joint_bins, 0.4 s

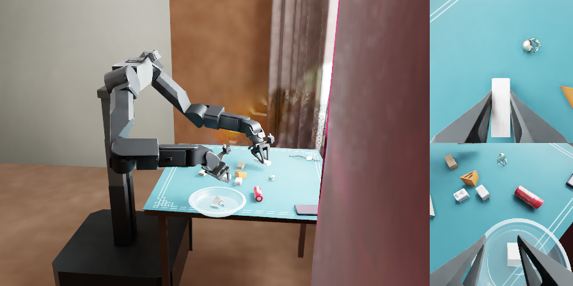R joints -20 51 32 -90 -52 25 47, 436 -288 95, 44 42 -79, 70 -72 0, 55. L joints 47 -1 -26 42 17 -26 -55, 617 35 47, 37 -33 -87, -68 -73 -1, 29. Camera 548 -1832 816, -9 94 -34, 100 10 0

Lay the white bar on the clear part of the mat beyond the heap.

128 128 128 128 128 128 128 144 130 138 133 119 119 159 132 48
